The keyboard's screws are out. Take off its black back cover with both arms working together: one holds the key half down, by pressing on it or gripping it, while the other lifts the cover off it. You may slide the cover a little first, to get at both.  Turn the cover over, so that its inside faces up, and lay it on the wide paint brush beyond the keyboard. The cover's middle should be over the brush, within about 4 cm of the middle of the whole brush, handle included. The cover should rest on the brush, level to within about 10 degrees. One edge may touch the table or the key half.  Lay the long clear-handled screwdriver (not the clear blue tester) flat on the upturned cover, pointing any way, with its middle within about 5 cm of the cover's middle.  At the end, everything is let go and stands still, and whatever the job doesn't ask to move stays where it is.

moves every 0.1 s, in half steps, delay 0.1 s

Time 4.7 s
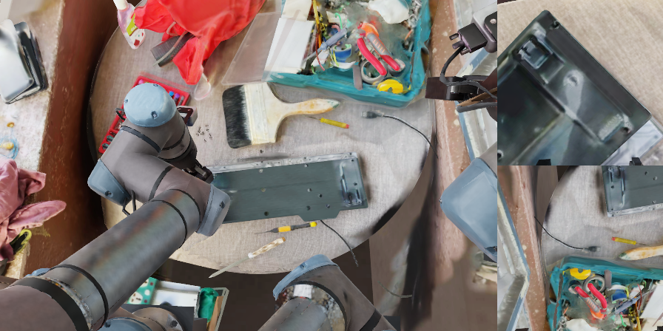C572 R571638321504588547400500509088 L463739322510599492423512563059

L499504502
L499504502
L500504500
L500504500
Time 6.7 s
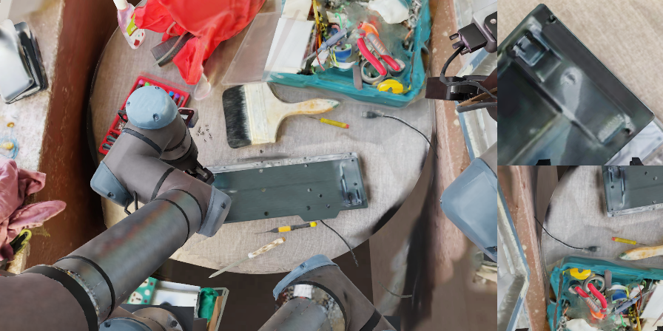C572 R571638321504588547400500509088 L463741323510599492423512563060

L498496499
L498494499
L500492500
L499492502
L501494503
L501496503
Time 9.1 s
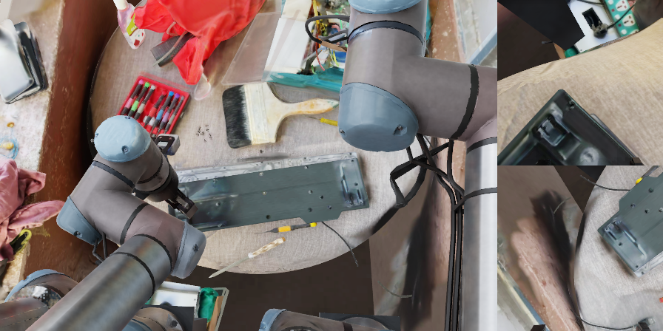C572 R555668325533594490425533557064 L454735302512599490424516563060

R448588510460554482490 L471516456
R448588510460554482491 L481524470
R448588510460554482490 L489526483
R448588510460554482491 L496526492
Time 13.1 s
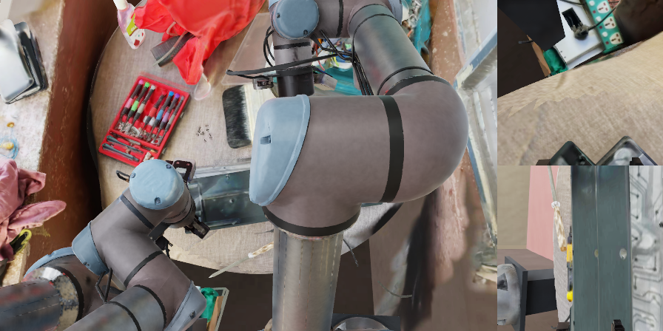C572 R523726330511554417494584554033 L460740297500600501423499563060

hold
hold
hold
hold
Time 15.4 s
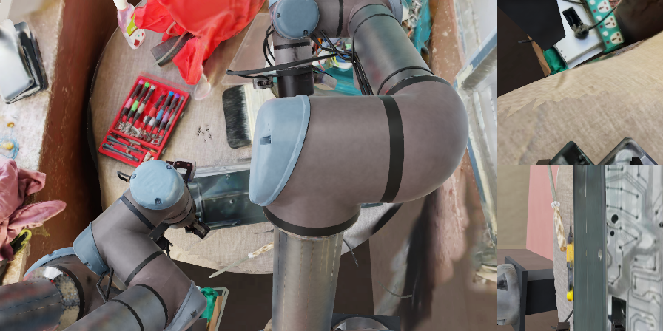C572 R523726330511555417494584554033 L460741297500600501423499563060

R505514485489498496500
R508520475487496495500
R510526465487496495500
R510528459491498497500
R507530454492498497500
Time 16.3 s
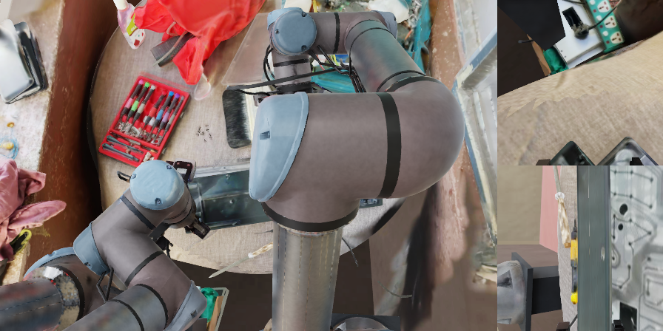C572 R525731322514549414495587548033 L460741297500600501423499563060

R503506491
R502502494
hold
hold
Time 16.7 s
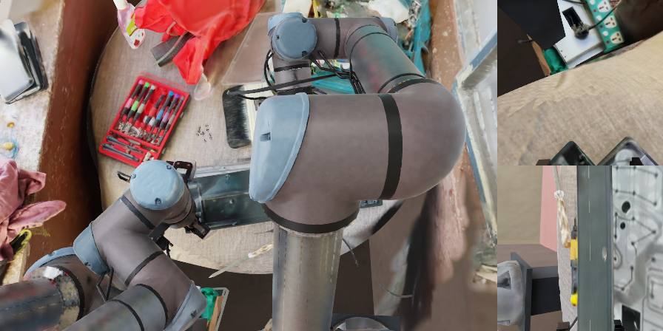C572 R525732321514548414495587548033 L460741297500600501423499563060

hold
R500500500500500500482
R500500500500500500482
R500498500500500500468
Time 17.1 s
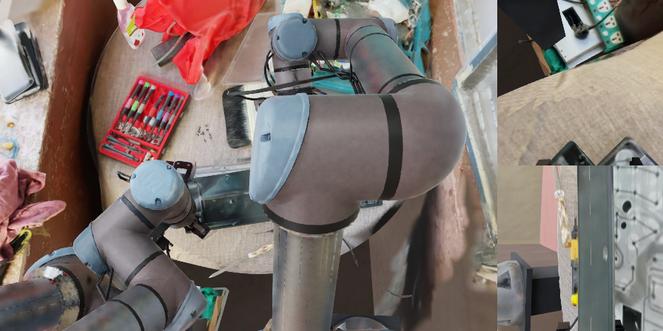C572 R525732320514548414495587548033 L460741297500600501423499563060

R501496498500500500468
R501494498500500500479
R501490498500500500486
R501490498500500500493
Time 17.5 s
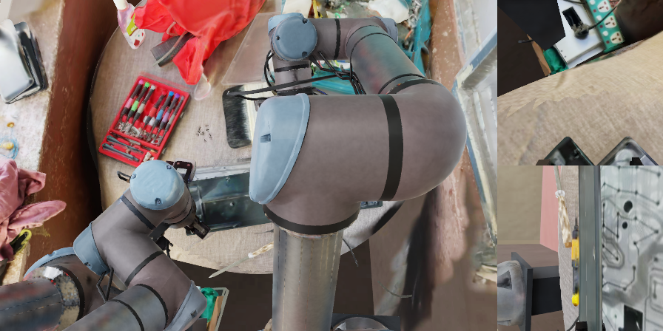C572 R525731320514549414495587548007 L460741297500600501423499563060

R501488498500500500494
R498482506500500500494
R497478516
R496474524
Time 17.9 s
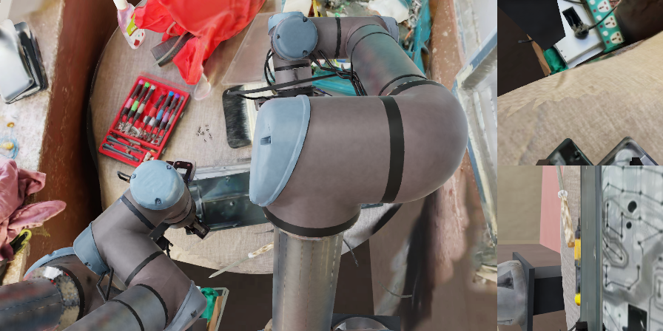C572 R525730320514549414495587548007 L460741297500600501423499563060

R495470532
R499462534
R502458532
R506448532
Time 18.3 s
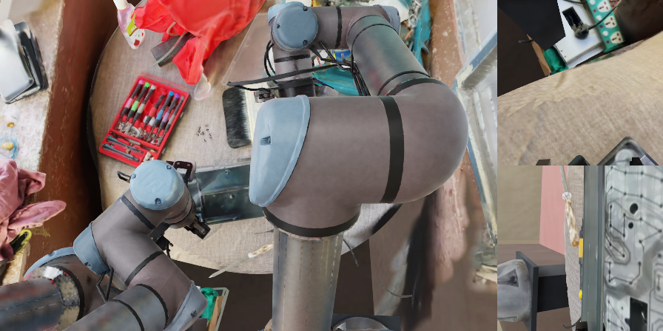C572 R525726324514549414495587549007 L460741297500600501423499563060

R510438533
R511440529
R512446525
R509460518
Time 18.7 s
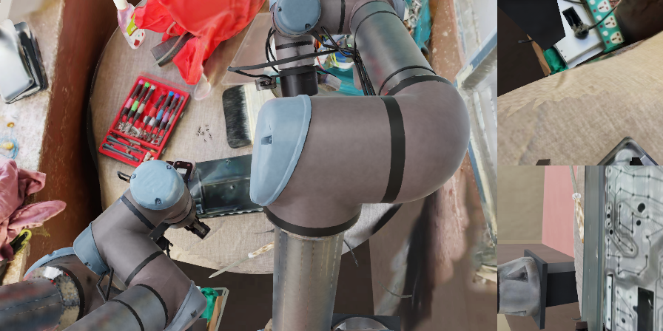C572 R526719328514549414495587549007 L460741297500600501423499563060

R505474510
R502484507
R501492504
R501496503
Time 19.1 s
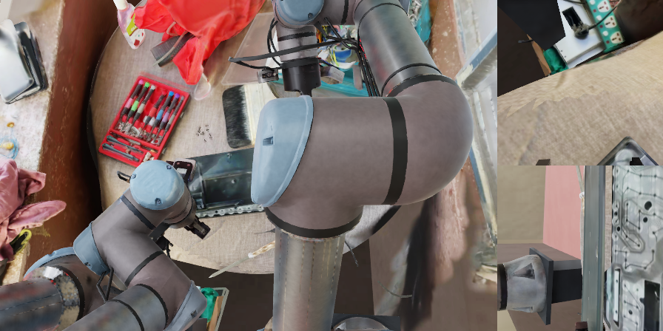C572 R527716329514549414495587549007 L460741297500600501423499563060

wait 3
R505492504508500503494 L497488497
R510486508518502504494 L493478496
R519478513532502507494 L488456492499500502495
R526472517544502509494 L486436493500500500495
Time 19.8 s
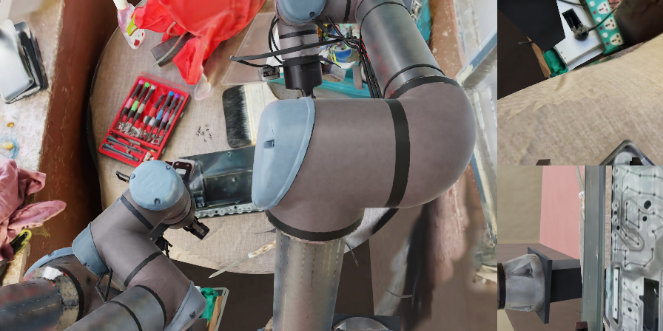C572 R528715330513553416495585552007 L459740296500600501423499563060

R527470520551502511494 L494416485500504500489
R526470522556502511494 L503402478500508500489
R523472525558502509494 L534412467500520500488
R519476525558504509494 L565428459500530500489
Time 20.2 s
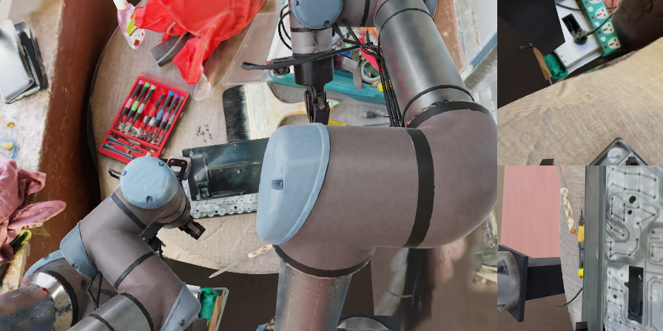C572 R531712332510570429492572569007 L459730295499600501424499565050

R514480526559504507494 L593448451500538500489
R510482527557504507494 L613464448498544499490
R507484528557504507494 L622474446498548499490
R506486527557504507494 L626480448498548499491
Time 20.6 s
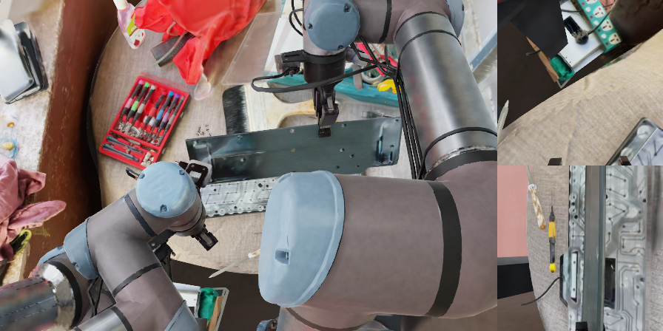C572 R533709335507585448491552585007 L470724289499600501436499576040

R503488528559506505494 L621488450500546500491
R502488530561506506494 L615492453500542500492
R501488534568506506494 L605506460501534498492
R500486536572506506494 L596516465501526498493
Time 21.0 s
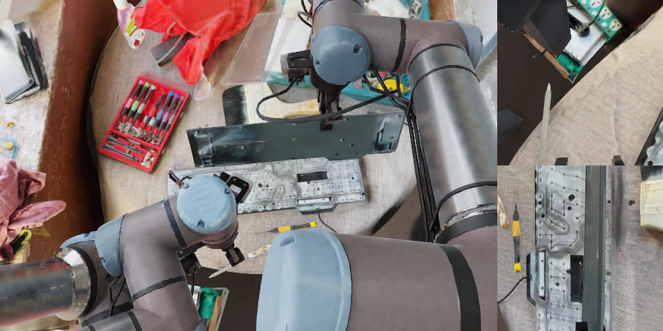C572 R534708339503596471492529595007 L484723283500600500451499587031

R498486535570506507494 L581528473501518498495
R499486534566506506494 L570536480500510500495
R499488529558506505494 L556536485
R500490525549504504494 L546536488
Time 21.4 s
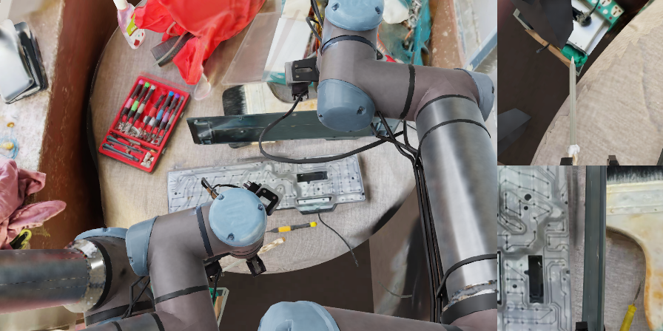C572 R534706343501600499495501600007 L494726280500600501457499590026

R500492519539504503494 L534530493
R499494515529502501494 L525524494
R499496508518502502494 L516516495
R498498506512500502494 L510510497
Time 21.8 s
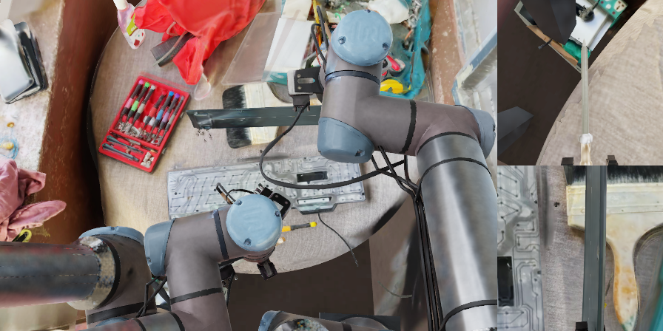C572 R534705346500599515496485599007 L498730279500600501458499591026

R499500502506500502494 L507506498
L504502499
hold
hold
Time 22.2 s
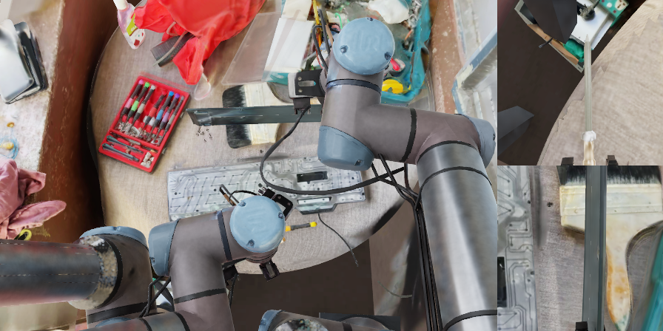C572 R534705346499599517496483598007 L498730279500600501458499591026

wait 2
L501514503
L501530504
L500542506
L496552505
L496554505
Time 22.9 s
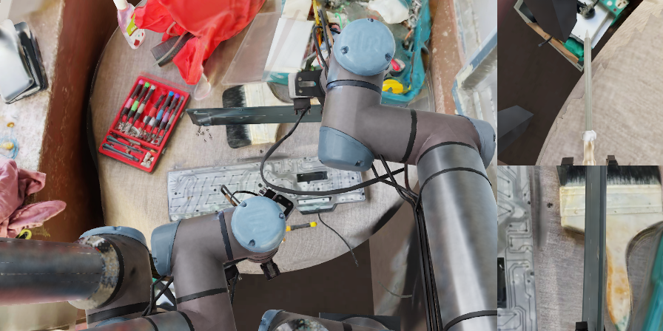C572 R534705346499598517496483598007 L499734280500600501458499591026

L497556503
L497550501
L497546501
L497534501
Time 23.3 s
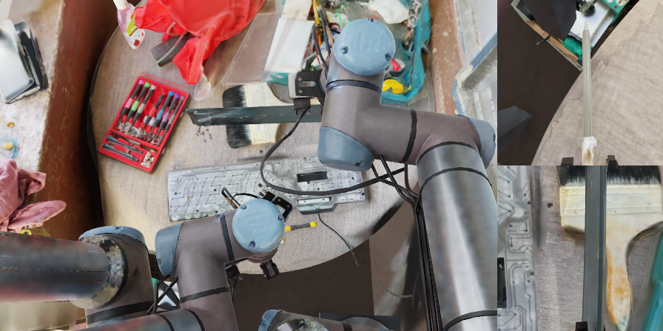C572 R534705346499598517496483598007 L499740280500600501458499591026

L498522499
L498512499
L498506499
L498504499
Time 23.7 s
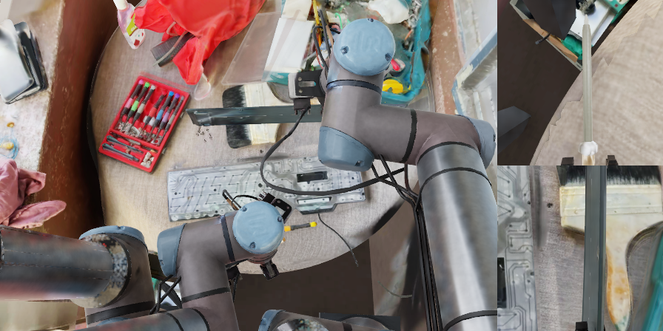C572 R534705346499598517496483598007 L499743280500600501458499591026

hold
hold
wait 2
L496500499500500500474
L496500499500500500474
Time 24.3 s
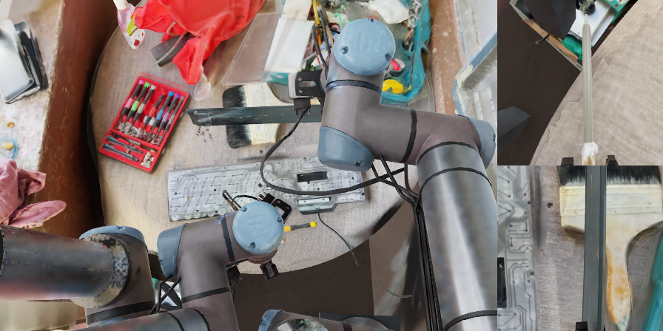C572 R534705346499599517496483598007 L498743280500600501458499591026

L496500499500500500474
hold
L498480499500500500488
L500460500500500500490
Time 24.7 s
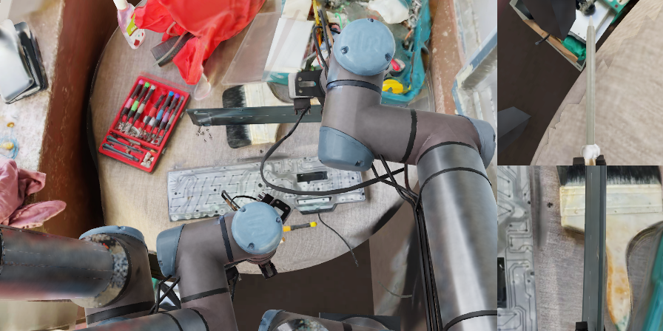C572 R534705346499599517496483598007 L498743280500600501458499591010

L496422505500500500490
L497390509500500500490
R498504499509502499494 L465386541
R496508499519502500494 L434392568
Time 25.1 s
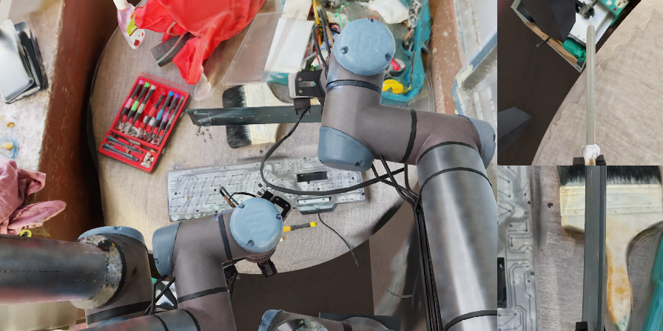C572 R534705346499598517496483598007 L497734281500600500458499591010

R493518496538504500494 L403414598
R491524495553504499494 L382434618
R490532492568506500494 L373450626
R489534490576506501494 L370460627
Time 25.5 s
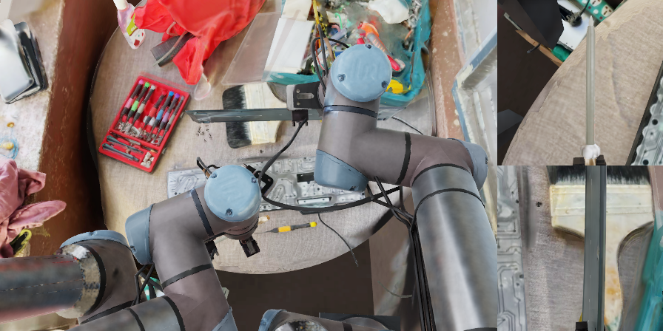C572 R533708346500594533498467594007 L486724293500600500458500591010

R489532488576506501494 L380468617
R488530485573506502494 L389474608
R490526486565504501494 L405478592
R490524486559504501494 L420482580
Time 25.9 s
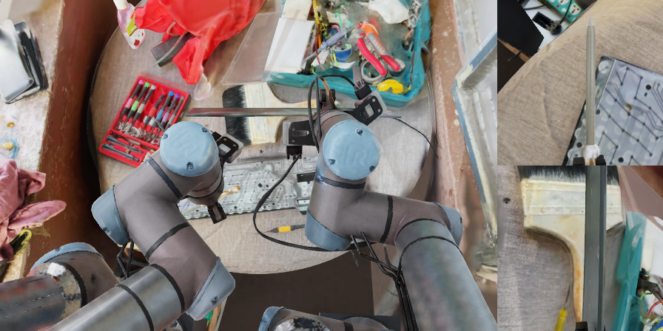C572 R532712345501579561500439579007 L472720306500600500458500591010

R491524489553504499494 L438486563
R492526491549504500494 L453488550
R494534494547502499494 L469492534
R496540499542502500494 L482494521
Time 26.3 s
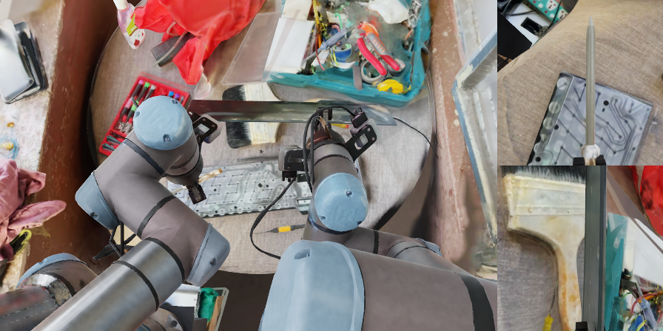C572 R531716345502564577501423564007 L464719313500600500458500591010

R497540501536502500494 L491496514
R497536501530500500494 L495498509
R497526501519500500494 L498498506
R498516499513500500494 L499498504
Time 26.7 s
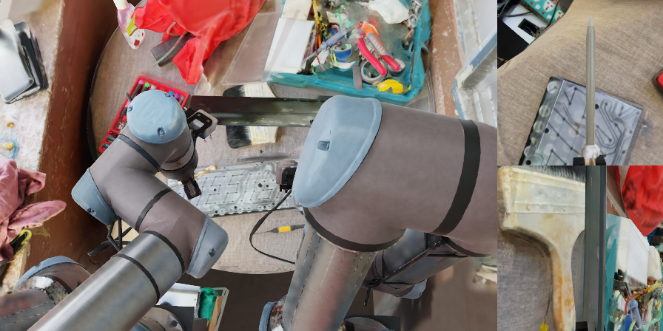C572 R530721345502552585501415552007 L463719314500600500458500591010

R498510499506500500494 L501498504
R500504500 L501498504
L501498504
L501498504
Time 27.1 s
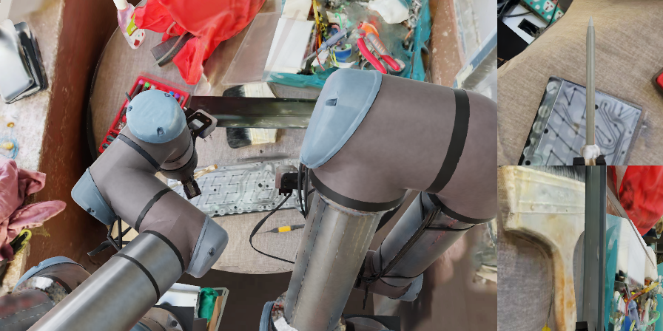C572 R530722345502550586501414550007 L463719314500600500458500591010

L501498504
hold
hold
hold
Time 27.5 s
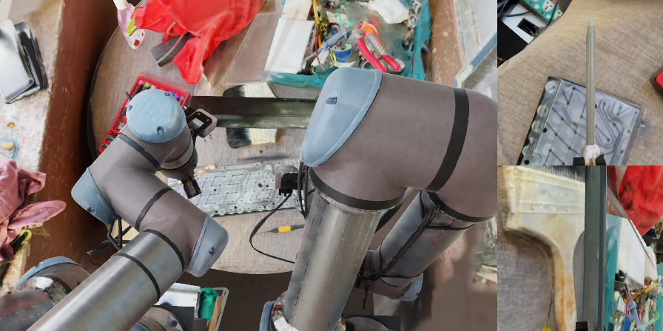C572 R530722345502550586501413550007 L463719315500600500458499591010

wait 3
R496512505500498500494
R492524510500496500494
R493532508500494500514
R492536506
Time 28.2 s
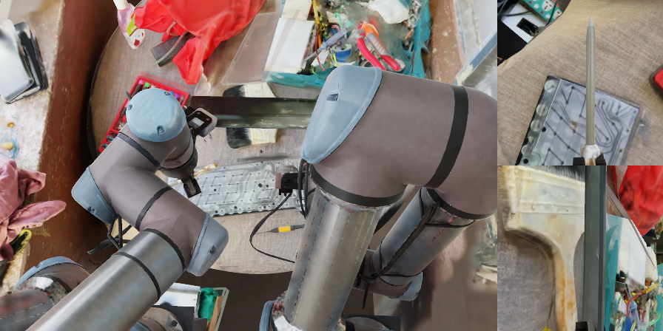C572 R530723346502550587501413550007 L463718315500600500458499591010

R494538498500496500506
R496538492500498500507
R499538491498498499506
R499538489496500501500
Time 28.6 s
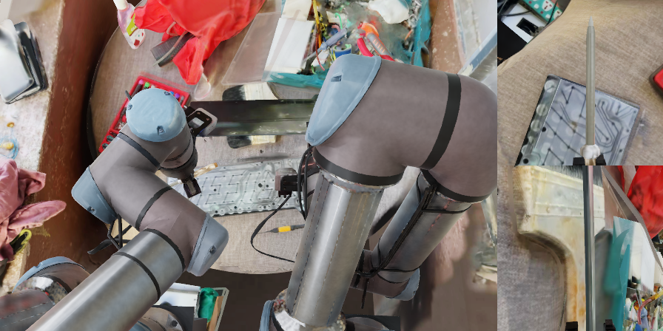C572 R529728346500550587500413550015 L463718315500600501458499591009

R499536489492500499508
R499534489489500501510
R501528490487500500507
R499526491485500499506
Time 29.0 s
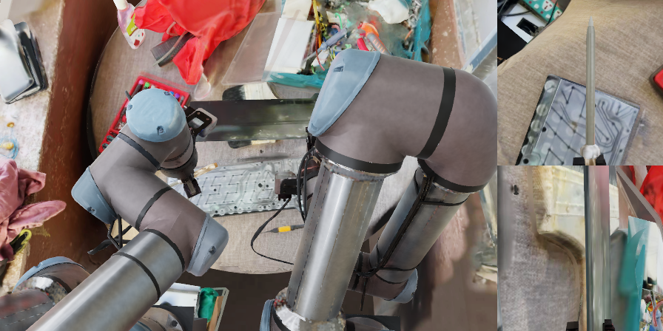C572 R529732345500553585500415553022 L463718315500600500458499591009

R499522489485500499500
R499518491485500499500
R499516485487500500500
R500514481487500500500
